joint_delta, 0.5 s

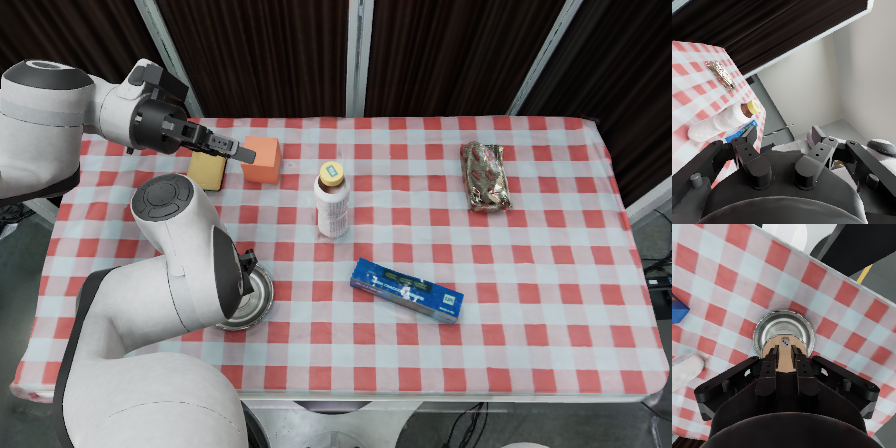R joints -74 -37 121 -124 45 134 127, 372 158 86, -1 -1 -100, -42 91 0, 20. L joints 18 27 -7 -108 -64 74 28, 515 107 289, -31 -95 -5, -41 8 91, 85. Camera 136 -34 858, 42 0 -91, 0 -100 0

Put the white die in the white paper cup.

R527516465498478482514500 L500500500500500500500501
